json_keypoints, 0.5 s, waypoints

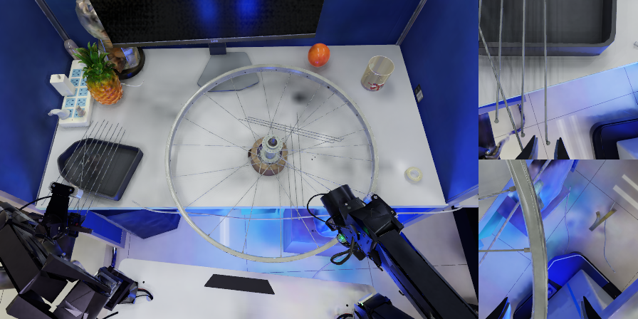R 190 -251 97, 20 -23 -95, -70 -71 2, 43. L 169 453 65, 48 -9 -87, -16 -99 2, 11. Camera 12 -14 886, 40 7 -91, 11 -99 -2
{"right": {"points": [166.5, -223.5, 211.6, 212.6, -228.6, 96.4, 167.9, -273.6, 98.0]}, "left": {"points": [111.2, 464.1, 169.0, 166.8, 437.2, 64.9, 171.8, 468.2, 64.3]}}

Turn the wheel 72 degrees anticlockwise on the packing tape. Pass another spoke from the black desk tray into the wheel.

{"right": {"points": [170.2, -221.2, 171.2, 216.9, -225.7, 56.3, 172.2, -271.0, 57.5]}, "left": {"points": [137.2, 461.2, 141.5, 192.9, 434.9, 37.4, 197.6, 465.5, 36.8]}}
